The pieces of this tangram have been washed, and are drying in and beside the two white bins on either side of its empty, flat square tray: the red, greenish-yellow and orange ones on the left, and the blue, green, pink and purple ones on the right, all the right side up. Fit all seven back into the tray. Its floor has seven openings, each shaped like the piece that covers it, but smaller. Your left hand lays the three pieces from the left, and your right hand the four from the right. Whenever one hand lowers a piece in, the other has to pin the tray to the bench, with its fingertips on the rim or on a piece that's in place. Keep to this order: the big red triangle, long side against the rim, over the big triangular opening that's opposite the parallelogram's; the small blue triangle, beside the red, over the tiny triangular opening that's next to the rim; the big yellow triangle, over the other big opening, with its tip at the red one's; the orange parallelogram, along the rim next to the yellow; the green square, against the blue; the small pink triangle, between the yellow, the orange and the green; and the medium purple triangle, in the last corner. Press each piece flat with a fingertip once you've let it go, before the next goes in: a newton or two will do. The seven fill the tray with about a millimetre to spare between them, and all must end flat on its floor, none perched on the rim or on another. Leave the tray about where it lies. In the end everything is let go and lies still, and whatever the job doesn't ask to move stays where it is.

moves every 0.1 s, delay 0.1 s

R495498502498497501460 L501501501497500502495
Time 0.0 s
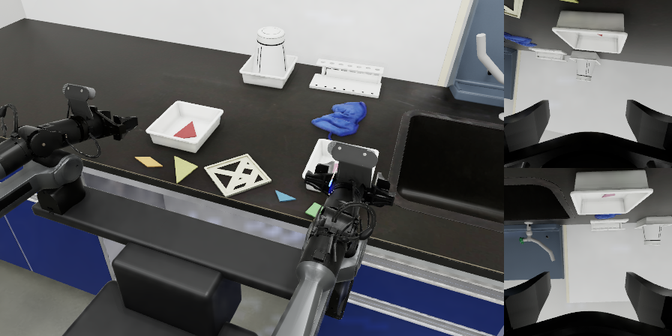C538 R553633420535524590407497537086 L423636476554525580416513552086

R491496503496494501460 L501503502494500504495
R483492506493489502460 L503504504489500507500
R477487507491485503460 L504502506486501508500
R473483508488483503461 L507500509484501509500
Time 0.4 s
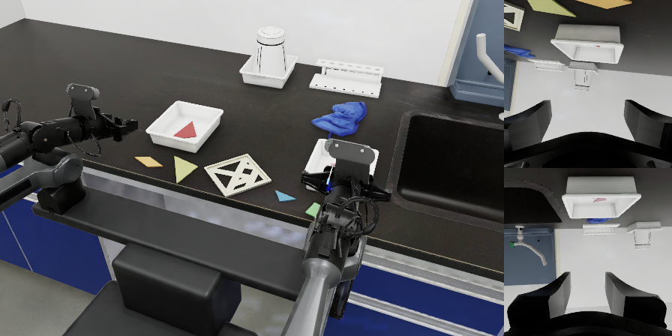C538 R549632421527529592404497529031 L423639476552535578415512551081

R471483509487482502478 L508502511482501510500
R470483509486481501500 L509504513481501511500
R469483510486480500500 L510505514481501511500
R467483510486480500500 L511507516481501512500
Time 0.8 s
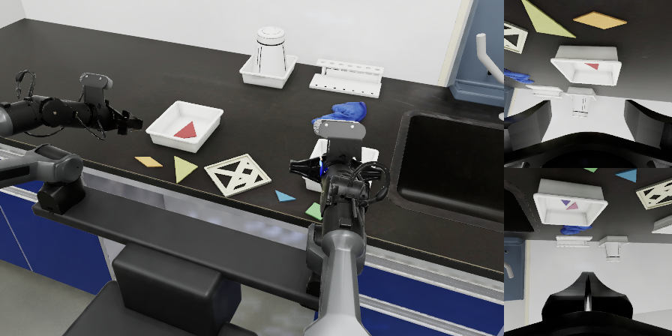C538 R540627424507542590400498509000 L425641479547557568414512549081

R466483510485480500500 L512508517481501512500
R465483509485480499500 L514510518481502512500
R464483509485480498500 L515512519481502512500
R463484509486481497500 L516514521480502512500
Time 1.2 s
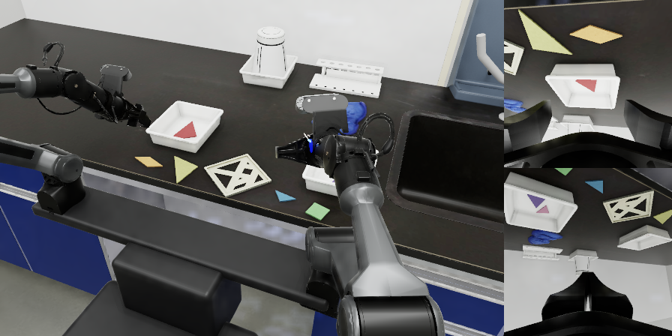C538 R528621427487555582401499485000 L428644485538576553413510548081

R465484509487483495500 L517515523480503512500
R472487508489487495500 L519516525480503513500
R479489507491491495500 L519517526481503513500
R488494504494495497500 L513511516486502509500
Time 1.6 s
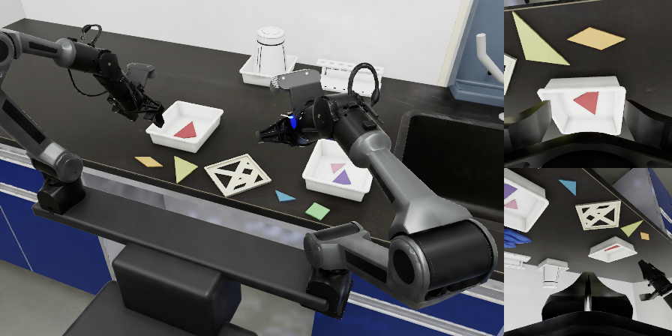C538 R517616430474566570406499466000 L434651495527590534413508548081

R495497502497498498500 L513511515487501508500
L514512517487502509500
L515512518487502509500
R502499500 L516512519487502509500
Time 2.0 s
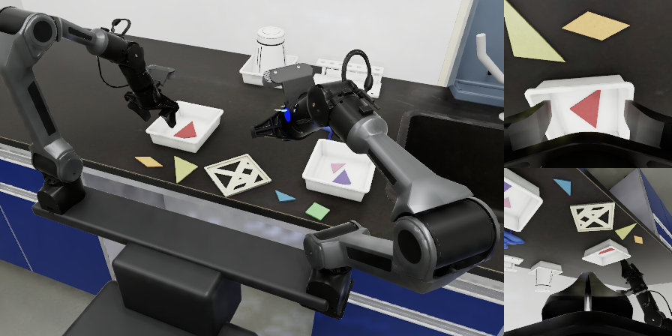C538 R515615430472568568407499463000 L440657504518596521413506549081

R502499500 L516511519487501509500
L517510520488501509500
L515507517490501508500
L512503512491501507500
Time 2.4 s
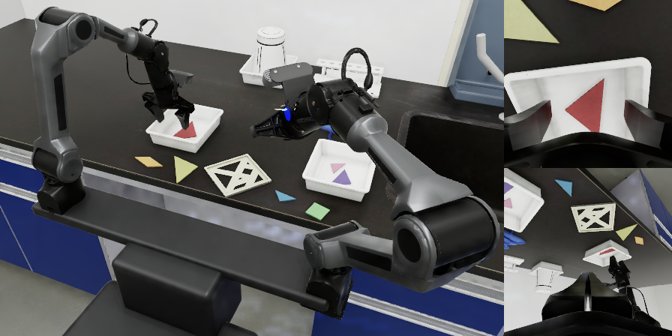C538 R515615430473569567407500463000 L446665514510599510413504549081

L509498508493501506500
L506493504494501505500
L504489501495501505500
L503487498495500504500
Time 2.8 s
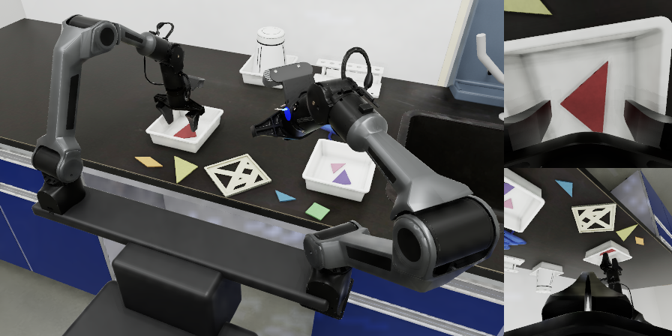C538 R515615430474569567407500463000 L451671521505600505414502550081

L502485496496500503500
L501484495496500503500
L501482495497500503500
L501482496497500503500
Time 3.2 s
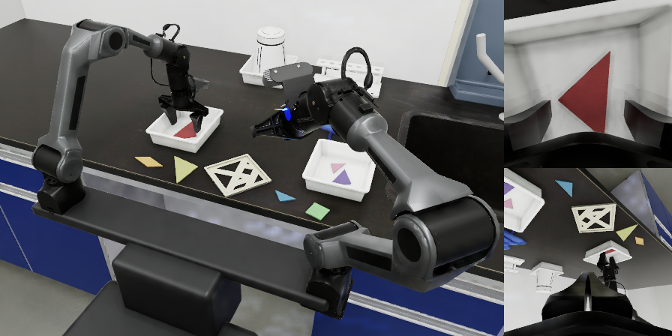C538 R515615430474569567407500463000 L452674523503600502414501550081

L501481496497500503500
L499480494497500502500
L498478491498500502500
L497476490
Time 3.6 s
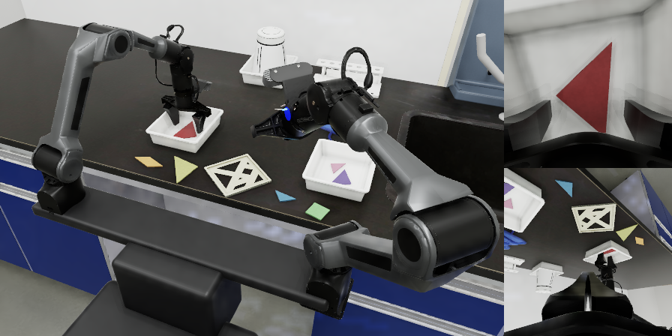C538 R515615430474569567407500463000 L454676525502600502414501551081

L497476489
L497476489
L497476489
L497478491
L496483493
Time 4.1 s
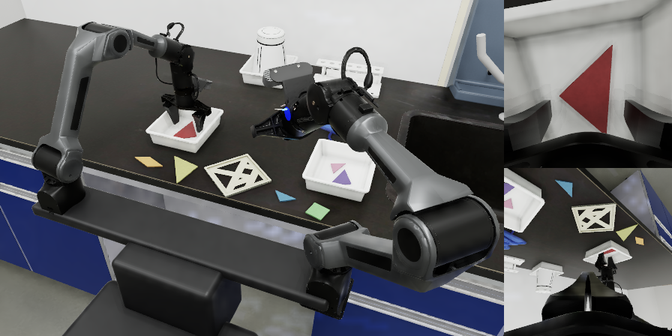C538 R515615430474569567407500463000 L454673524501600501414500551081

L497491496
L498496497
hold
hold
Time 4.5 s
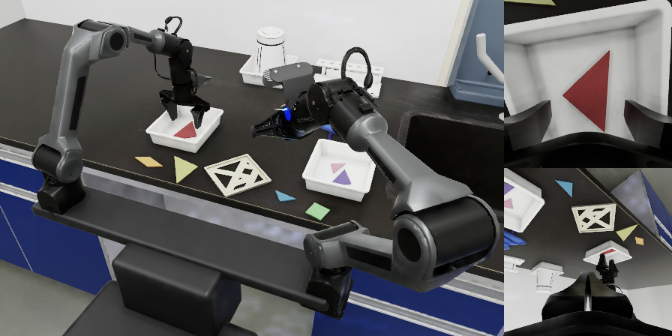C538 R515615430474569567407500463000 L453670523500600500414500550081

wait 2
L501501497
L502502495
L502502493
L502503492
L502504492
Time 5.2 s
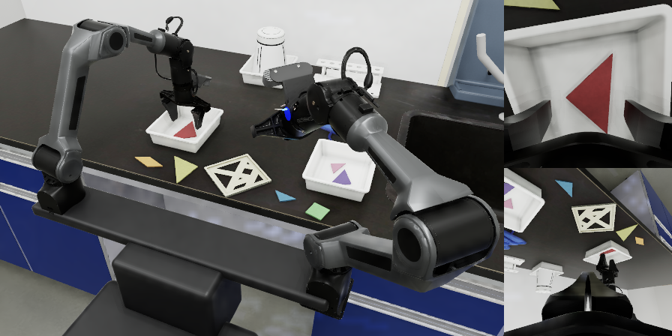C538 R515615430474569567407500463000 L453670521500600500414500551081

L502504493
L502506496
L501509499
L501508501
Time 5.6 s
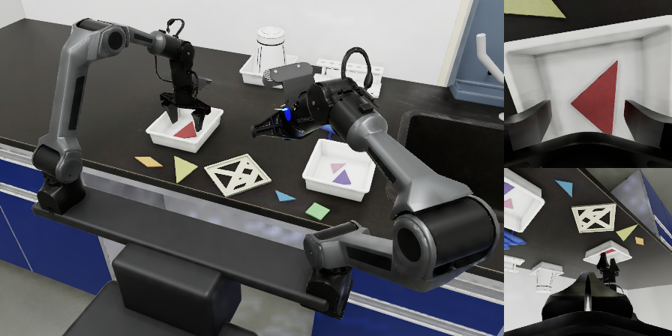C538 R515615430474569567407500463000 L454670519500600499414500551081

L501510501
L500512500
L500512500
L500514499
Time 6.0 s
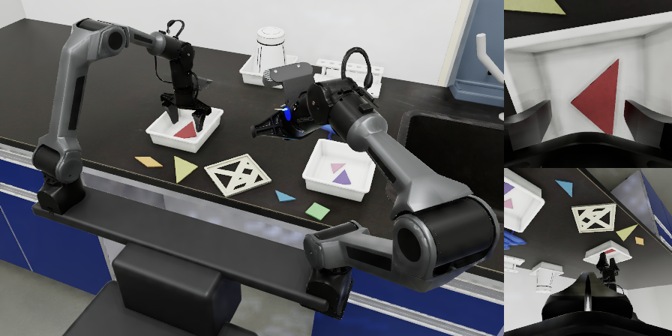C538 R515615430474569567407500463000 L454671519500600500414500551081

L500516499
L499514499
L499515499
L499515500
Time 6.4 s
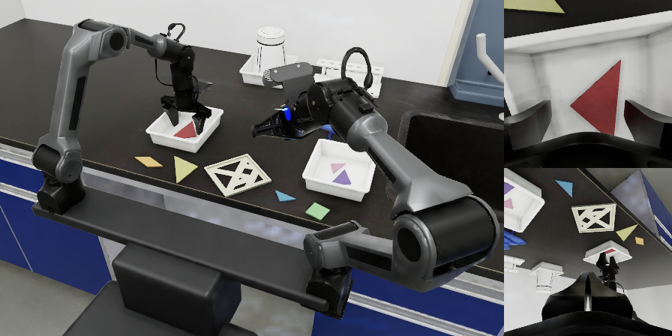C538 R515615430474569567407500463000 L454673519500600500414500550081

L500514500
L499513500
L499512500
L498512501
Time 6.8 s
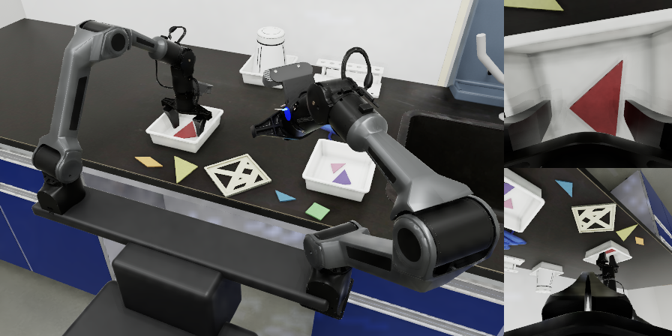C538 R515615430474569567407500463000 L454675519500600500414500551081

L498512501
L498511502
L497511503
L497510505
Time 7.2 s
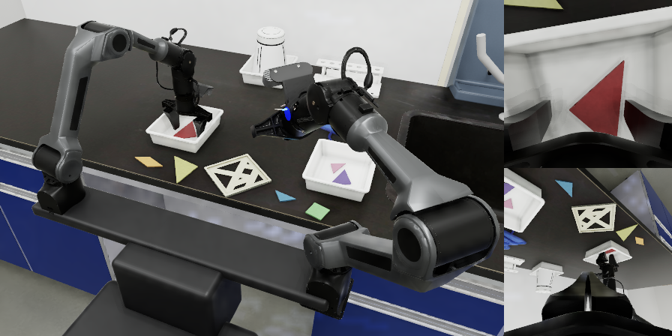C538 R515615430474569567407500463000 L454676519500600500414500551081

L497509506
L497509507
L497508507
L498508508
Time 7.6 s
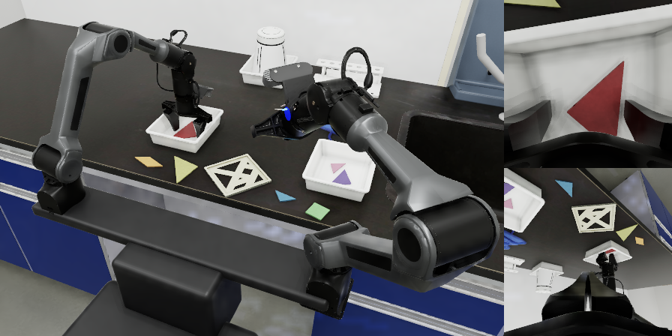C538 R515615430474569567407500463000 L454677520500600499413500550081

L498508508
L498508508
L497508507
L497507508
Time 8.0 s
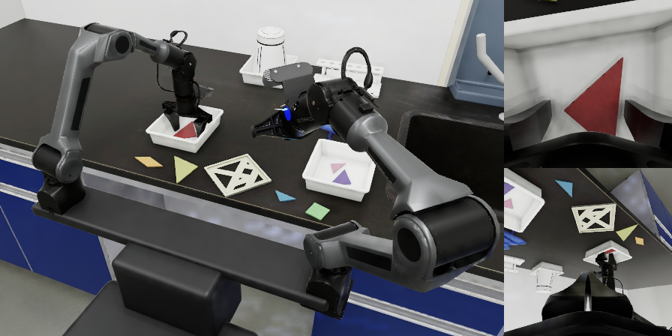C538 R515615430474569567407500463000 L454678521500600500413500550081

L497507508
L497508508
L497508507
L496509506
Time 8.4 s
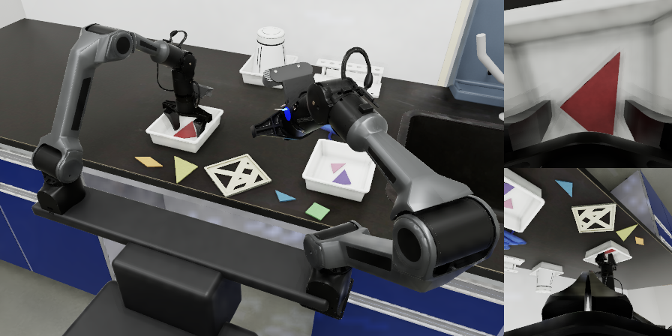C538 R515615430474569567407500463000 L454679523500600500414500550081

L496509506
L496510506
L500500500
L500500500
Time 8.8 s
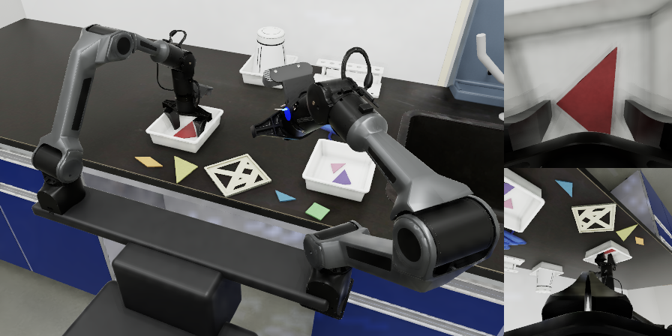C538 R515615430474569567407500463000 L454679524500600501414500550081

hold
hold
L500503501
L500504501
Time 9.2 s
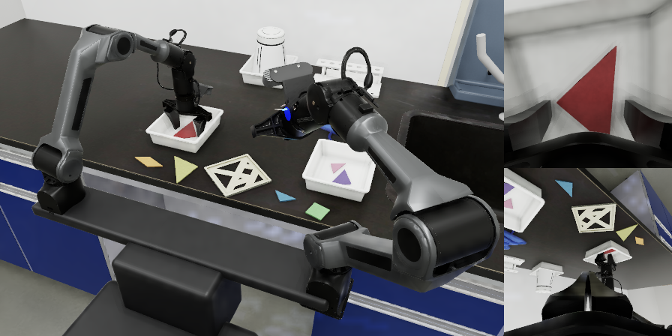C538 R515615430474569567407500463000 L454678524500600501414500550081

L499505502
L499505502
L499504502
L499504501
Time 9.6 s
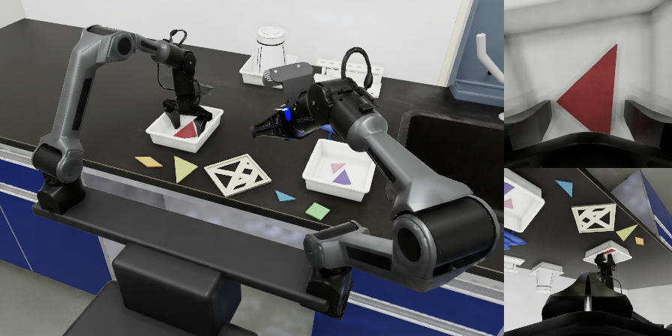C538 R515615430474569567407500463000 L454679525500600501414500550081

L498504501
L498504500
L498504500
L498503500
L498503500
L499503500
L499503500
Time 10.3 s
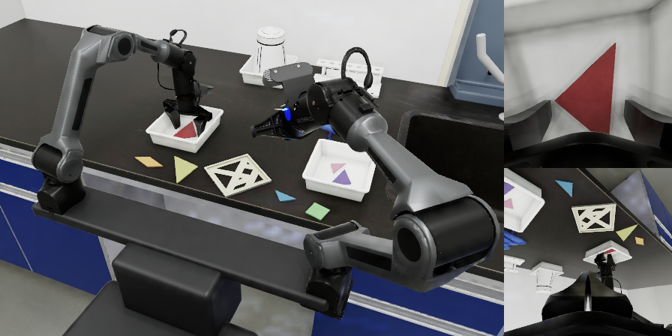C538 R515615430474569567407500463000 L454679525500600501414500551081

L500502499
L500502499
L499502499
L500502499
L500502499
R500507507501500498506 L499502499499499500495
R499514513501500495500 L499502499499499500495
R499524522502499492500 L500502499499499500493
R499532527503499491500 L500501499500500500493
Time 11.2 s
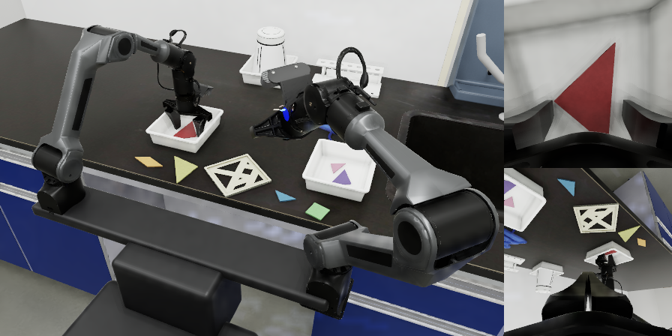C538 R515616432475569567407502463000 L454679525501600500414500551077

R499530526503499491500 L500501499500500500493
R499530526503498492500 L499501499500500500493
R499530527504497492500 L499501499499500500493
R498532529504496492500 L499501498499500500493
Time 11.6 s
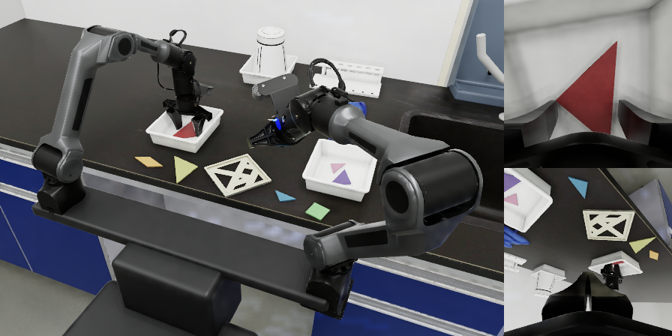C538 R514628442481571568409513461000 L454679525501600500414500550066

R500533529503496493500 L499501499500500500493
R500532529503495494500 L500501499500500500493
R500531528503495495500 L500501498499500500493
R499531527502494498500 L500501498499500500495
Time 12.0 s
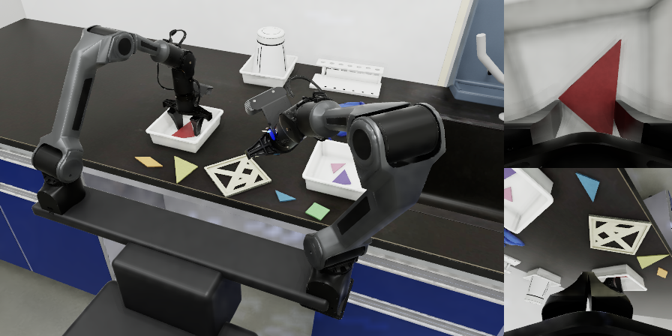C538 R513640452484572567412521457000 L454679525501600500414500550057

R499531526501494500500 L500501498
R499530526501494502500
R499529526500493505500
R498527527501493507500
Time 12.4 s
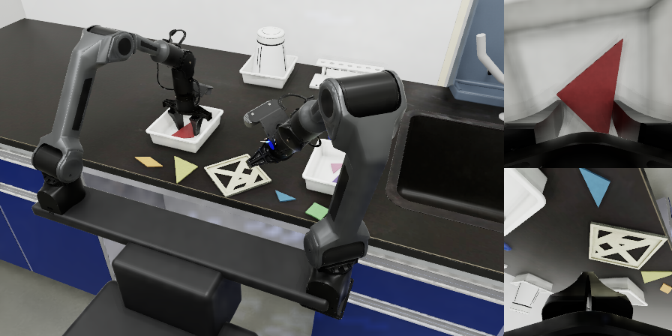C538 R513651460482573565415522452000 L454679526501600500414500550054

R496523527501493509500
R497510520502496507500
R499505518502497508500
R500503517502497508500
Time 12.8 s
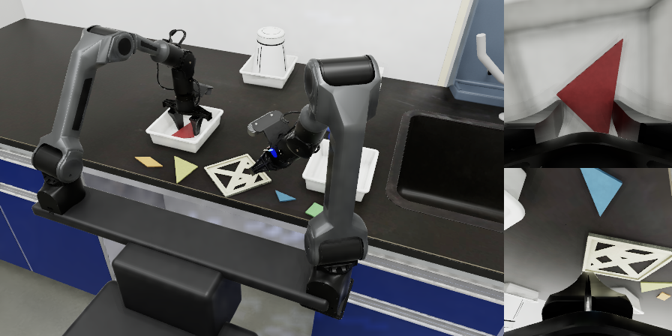C538 R511664468471574561418514444000 L454679526501600500414500550054

R500504518502497509500
R500502516503498508500
R500498514503499507500
R501493511504500505500
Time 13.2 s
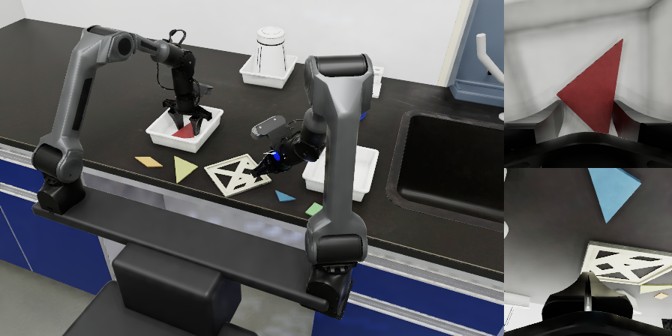C538 R511670472462573557420506440000 L454679526501600500414500550054

R502490510504500504500
R502489510504500505500
R502490511504501505500
R502490511503501505500
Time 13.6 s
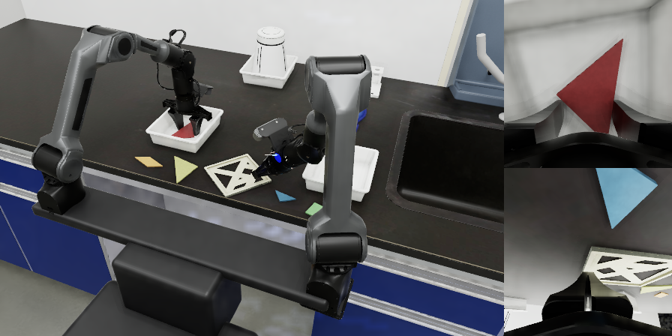C538 R510673473458571556422502438000 L454679526501600500414500550054

R502490511504501505500
R502487509504501504500
R502485507504501503500
R503483507505502502500
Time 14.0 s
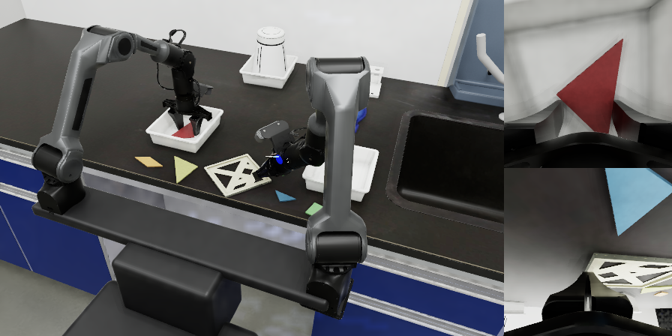C538 R510675475455570555422499437000 L454679526501600500414500550054

R503482506505502501500
R503482506505502501500
R503482506505502501500
R503484505504502501500
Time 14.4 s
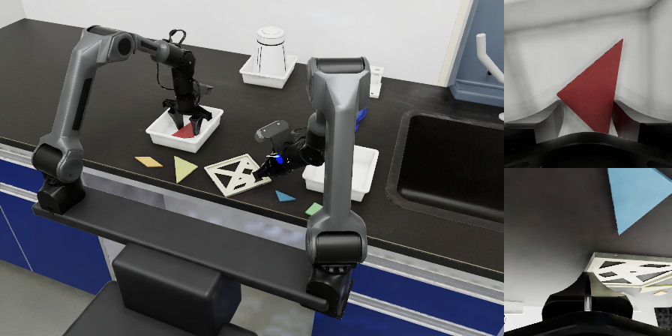C538 R510675475454570555422498437000 L454679526501600500414500550054

R502488504503502501500
R501494501
R501498500
hold
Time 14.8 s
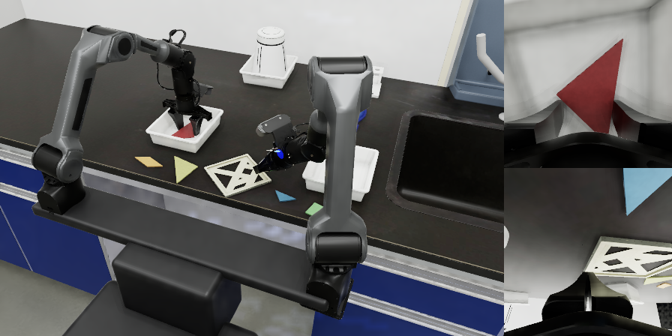C538 R510671477455567558421500438000 L454679526501600500414500550054

R500501498
R500501498
hold
L502496503502500499512
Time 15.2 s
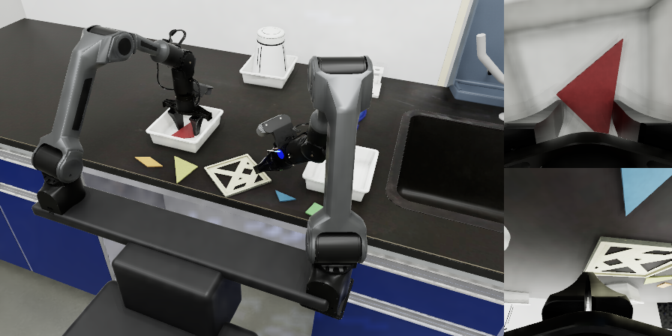C538 R511671477455567558421500439000 L454679526501600500414500550054

L504491508503500498512
L503491507503500498507
L501491507503500499500
L501491507
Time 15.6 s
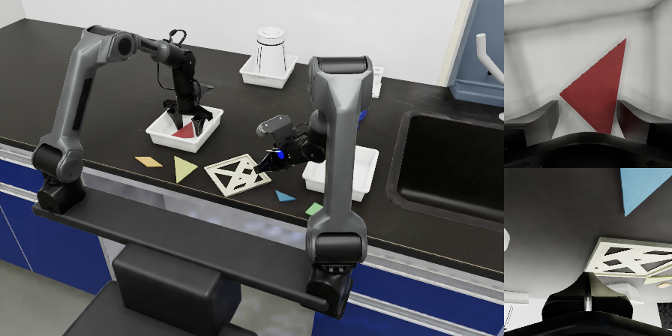C538 R511671476455567558421500439000 L454679525501600500413501550065

L501490507
L501491507
L501491508503500499500
L502491508503500499500
L502490508503500499500
L501491507503500499500
L501492506
L501493504
L501494503
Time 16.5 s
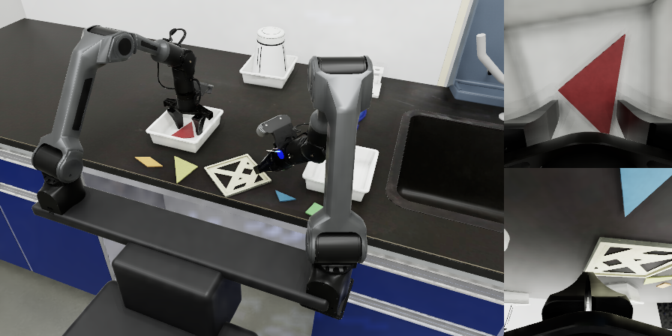C538 R511671476455567558421500439000 L455679526502600501413501550065

L500495502
L500496502
L500497501
hold
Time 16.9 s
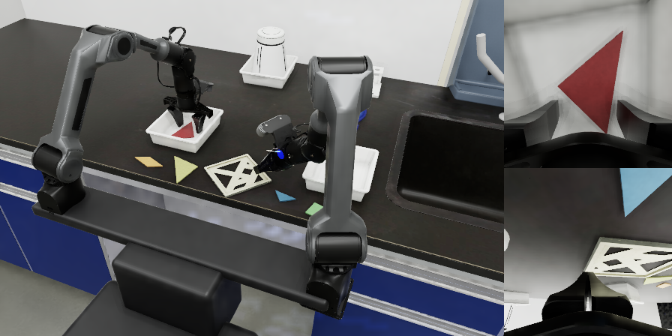C538 R511671476455567558421500439000 L455677527502600502413501550065

hold
hold
hold
L496494492500500500513
L492488485500501500513
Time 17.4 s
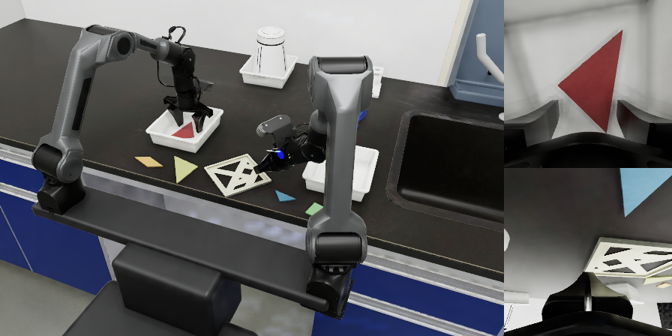C538 R511671476455567558421500439000 L455677527502600503414501550065

L485479471501502499507
L481473461502503499500
L478468453505503497500
L478466450507504496500
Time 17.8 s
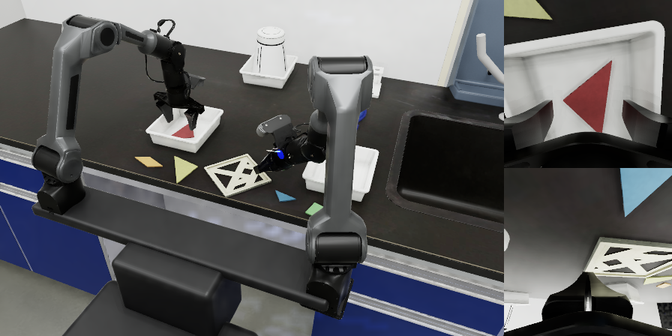C538 R511671476455567558421500439000 L450670520503600504414501551077

L478469450509504494500
L479472453511505493500
L484480462510504493500
L489487471509504494500
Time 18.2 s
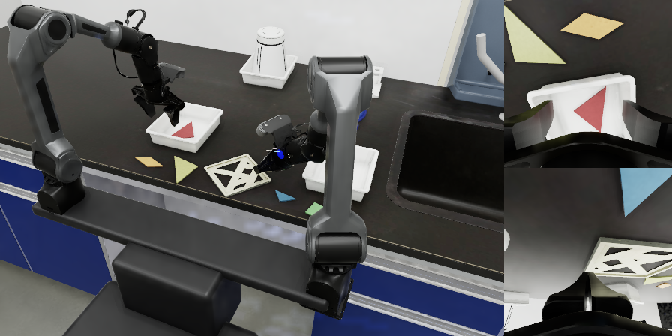C538 R511671476455567558421500439000 L440654502511598516416501554077

L496497484505503497500
L501504493
L504509499
L505510501
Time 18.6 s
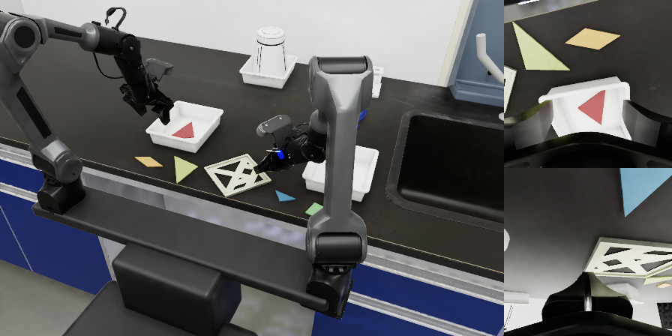C538 R511671476455567558421500439000 L437649496516596522417501556077

L505511501
L504510501
L502508500
L501505500
